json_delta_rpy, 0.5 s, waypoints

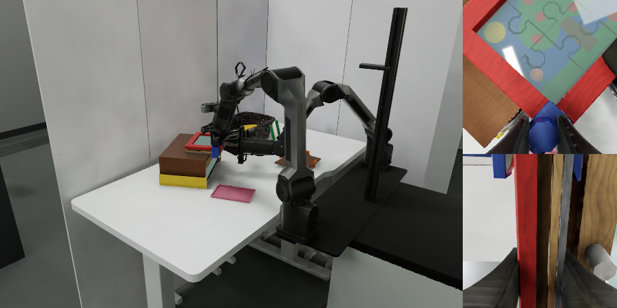R 428 106 123, 87 49 0, 0 0 -100, 26. L 393 179 159, 41 -12 -90, -32 -95 -2, 18. Camera -441 1112 636, 59 -71 -38, -77 -64 1

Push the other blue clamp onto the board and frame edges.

{"right": {"rotation": {"roll": 0.0, "pitch": 0.1, "yaw": -0.3}, "grip": 0.00}, "left": {"position": {"x": -1.3, "y": 1.5, "z": -2.0}, "rotation": {"roll": 0.5, "pitch": 0.6, "yaw": -0.2}, "grip": 0.38}}
